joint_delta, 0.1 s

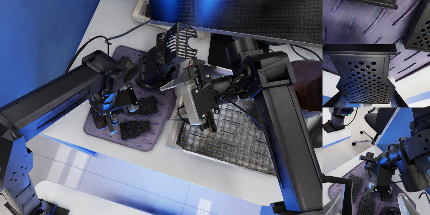R joints 27 129 130 -85 -65 -114, 342 32 229, -37 84 -40, 72 53 45, 69. L joints -18 113 84 -74 -11 31, 302 239 48, -20 25 -95, -78 -63 0, 51. Camera 165 -1 771, 28 9 -96, 29 -96 -1

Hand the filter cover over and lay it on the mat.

R500500500500500500501 L501518476529497500485
